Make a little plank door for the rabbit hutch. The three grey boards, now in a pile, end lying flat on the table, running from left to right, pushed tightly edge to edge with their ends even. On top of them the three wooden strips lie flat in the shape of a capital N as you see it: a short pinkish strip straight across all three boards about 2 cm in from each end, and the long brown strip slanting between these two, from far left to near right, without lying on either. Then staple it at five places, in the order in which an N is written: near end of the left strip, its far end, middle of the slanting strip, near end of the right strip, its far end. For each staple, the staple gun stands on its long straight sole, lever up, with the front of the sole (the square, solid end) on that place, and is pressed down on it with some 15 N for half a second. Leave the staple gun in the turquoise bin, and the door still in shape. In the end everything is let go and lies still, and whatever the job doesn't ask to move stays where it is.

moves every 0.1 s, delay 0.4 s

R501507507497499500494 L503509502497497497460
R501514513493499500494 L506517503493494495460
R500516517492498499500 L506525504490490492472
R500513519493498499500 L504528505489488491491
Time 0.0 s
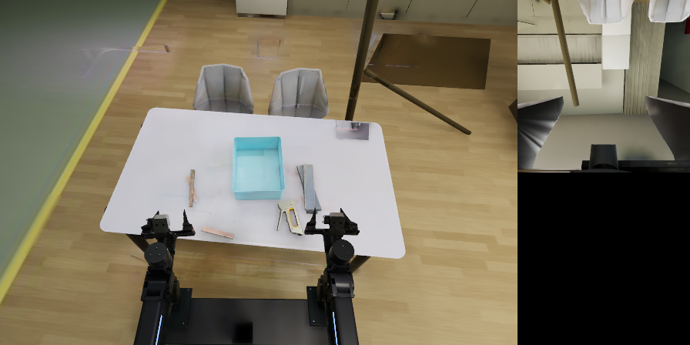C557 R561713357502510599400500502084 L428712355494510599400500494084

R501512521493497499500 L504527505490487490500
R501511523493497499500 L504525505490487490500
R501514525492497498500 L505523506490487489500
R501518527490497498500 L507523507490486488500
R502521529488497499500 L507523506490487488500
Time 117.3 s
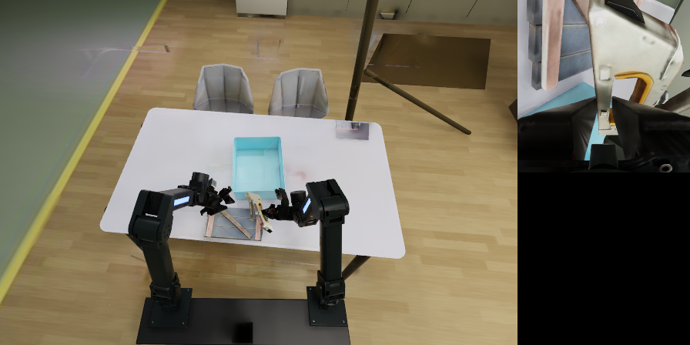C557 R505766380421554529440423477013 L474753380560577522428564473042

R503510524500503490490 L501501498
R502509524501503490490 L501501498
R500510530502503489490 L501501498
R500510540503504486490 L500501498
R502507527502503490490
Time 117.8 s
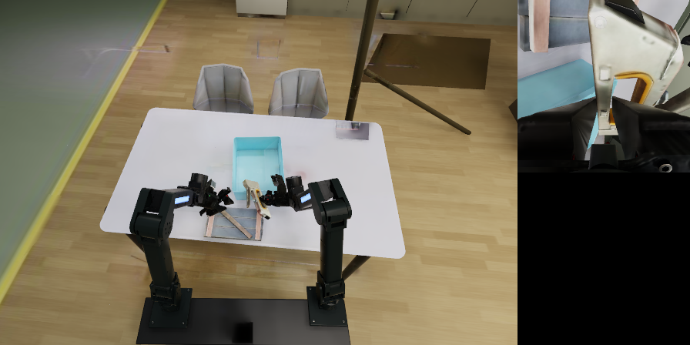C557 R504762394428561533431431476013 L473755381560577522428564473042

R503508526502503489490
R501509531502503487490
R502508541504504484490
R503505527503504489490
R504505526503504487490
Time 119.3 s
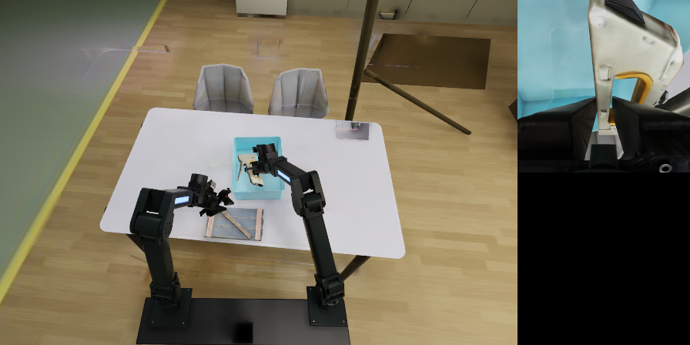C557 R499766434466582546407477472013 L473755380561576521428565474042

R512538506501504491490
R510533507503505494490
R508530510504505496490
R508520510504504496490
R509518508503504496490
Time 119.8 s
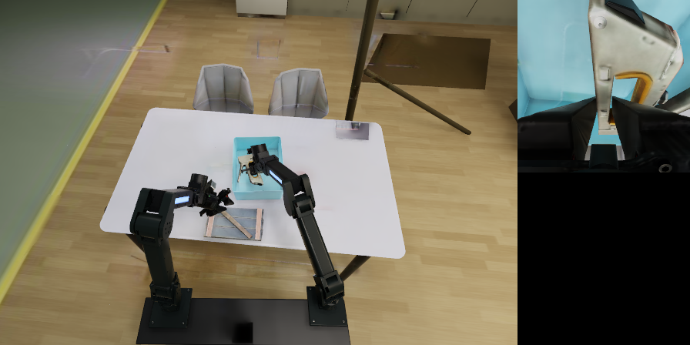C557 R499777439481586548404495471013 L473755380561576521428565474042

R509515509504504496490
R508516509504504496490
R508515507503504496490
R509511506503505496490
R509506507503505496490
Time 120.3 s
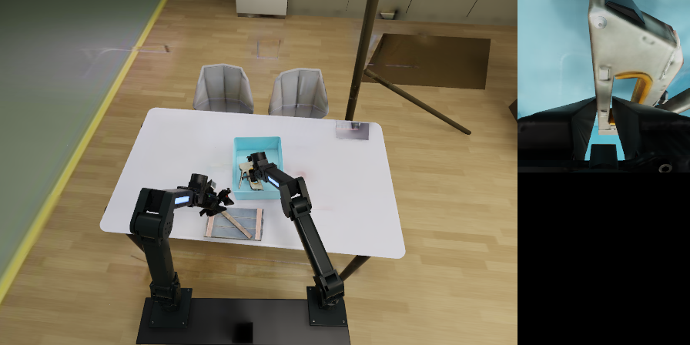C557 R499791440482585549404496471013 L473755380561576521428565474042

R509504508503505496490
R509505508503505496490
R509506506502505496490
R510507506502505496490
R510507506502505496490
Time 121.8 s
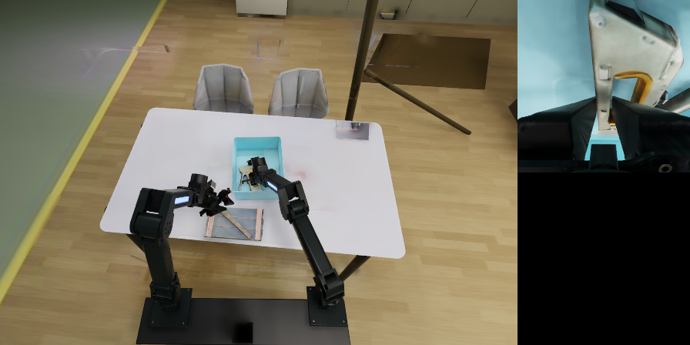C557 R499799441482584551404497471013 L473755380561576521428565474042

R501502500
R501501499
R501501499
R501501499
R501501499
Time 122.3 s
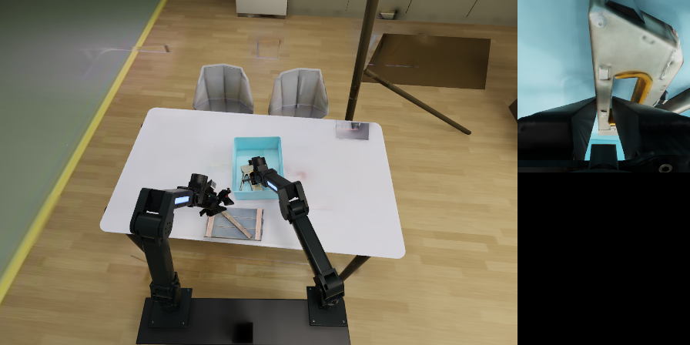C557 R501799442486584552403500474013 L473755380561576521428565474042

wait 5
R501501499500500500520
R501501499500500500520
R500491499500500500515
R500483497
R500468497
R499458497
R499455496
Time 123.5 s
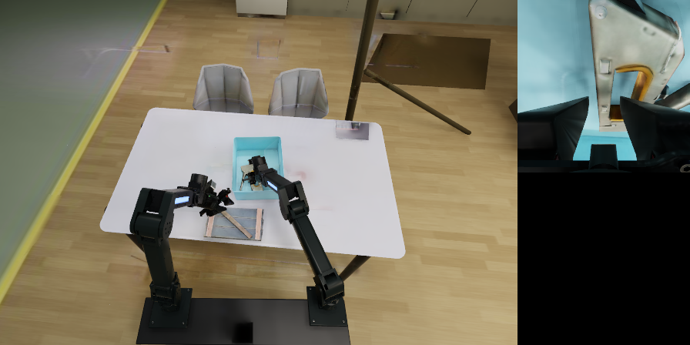C557 R501797442486584553403500475032 L473755380561576521428565474042

R499457494
R500468493
R500476493497499499500
R499491493497499499500
R499500495
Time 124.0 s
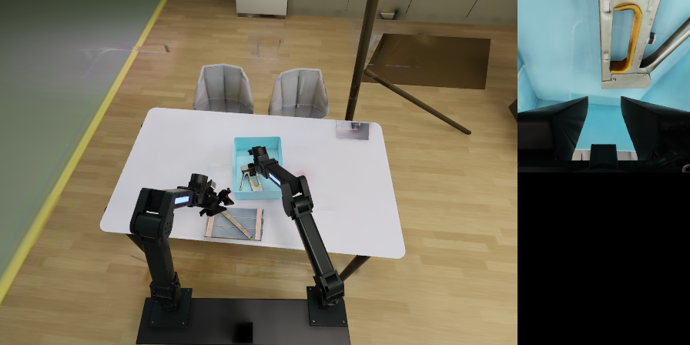C557 R501778444486583554403499475032 L473755380561576521428565474042

R498503496
R499503497
R498503497
R498503497
R499503498
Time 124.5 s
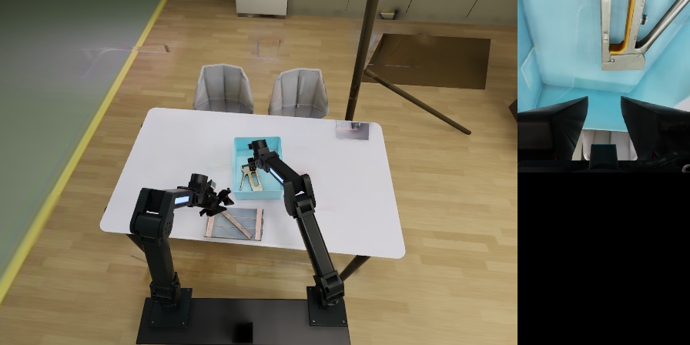C557 R501769443486584553403500475032 L473755380561576521428565474042

R499502498
R500502499
R500502499
R500502499
hold
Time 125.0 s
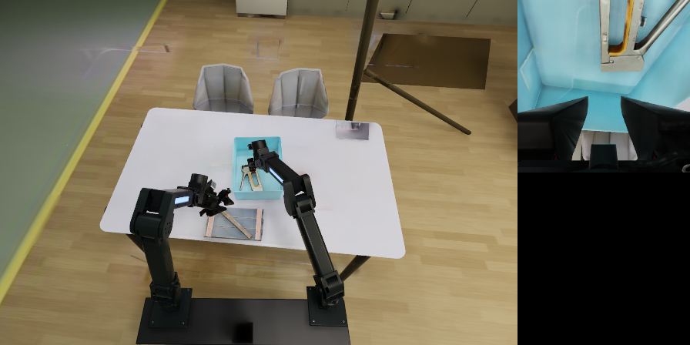C557 R501769442486584553403500475032 L473755380561576521428565474042

hold
hold
hold
hold
hold
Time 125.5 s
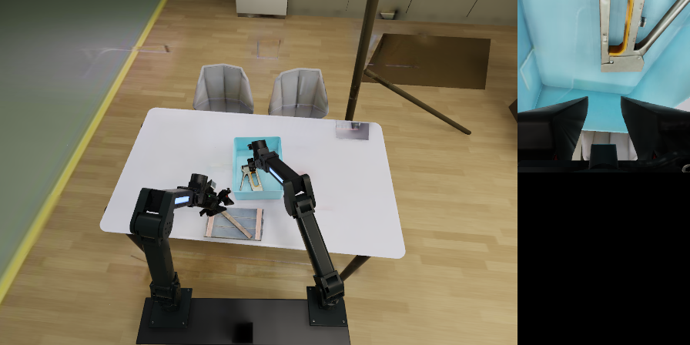C557 R501769442486584552403500475032 L473755380561576521428565474042

hold
hold
hold
hold
hold
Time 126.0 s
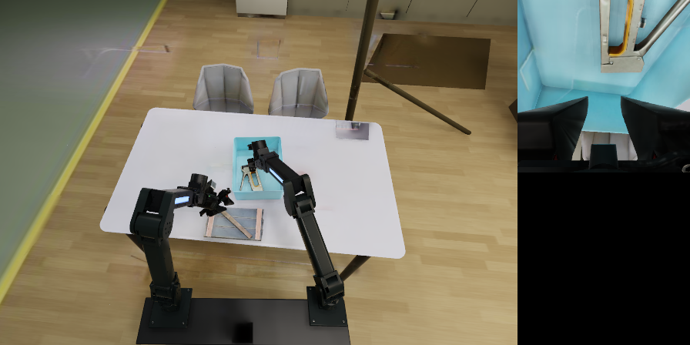C557 R501769442486584552403500475032 L473755380561576521428565474042

done
